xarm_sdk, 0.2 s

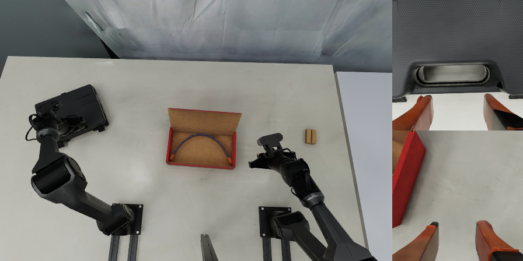R 235 -233 131, 37 9 -92, 25 -97 0, 36. L 336 536 93, 18 7 -98, 42 -91 2, 50. Camera 60 22 971, 31 0 -95, 2 -100 0
right.set_servo_cartesian([234.9, -233.5, 131.1, 179.9, -22.4, 14.3])
right.set_gripper_position(305)
left.set_servo_cartesian([335.9, 536.4, 93.1, 179.0, -11.2, 25.0])
left.set_gripper_position(425)

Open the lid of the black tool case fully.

right.set_servo_cartesian([238.4, -232.3, 138.2, 180.1, -23.9, 14.4])
right.set_gripper_position(307)
left.set_servo_cartesian([337.5, 537.6, 91.9, 179.1, -10.8, 25.0])
left.set_gripper_position(427)
